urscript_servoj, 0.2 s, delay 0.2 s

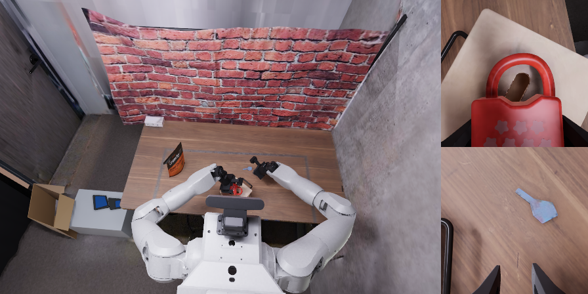R joints -58 -48 89 84 -58 -35 12, 629 -166 99, 30 39 -87, 78 -62 -1, 25. L joints 33 33 -56 -98 -10 35 69, 478 -20 155, -9 -48 -87, -98 18 0, 65. Camera -108 34 1555, 53 2 -85, 6 -100 1
servoj([-1.0059, -0.8436, 1.5526, 1.4679, -1.0067, -0.6064, 0.2178]) # right
rq_move(185) # right
servoj([0.5678, 0.5723, -0.9844, -1.7187, -0.1824, 0.6043, 1.1978]) # left
rq_move(70) # left

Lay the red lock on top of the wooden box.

rq_move(182) # right
servoj([0.5589, 0.5431, -0.9937, -1.6869, -0.1877, 0.6035, 1.1770]) # left
rq_move(187) # left
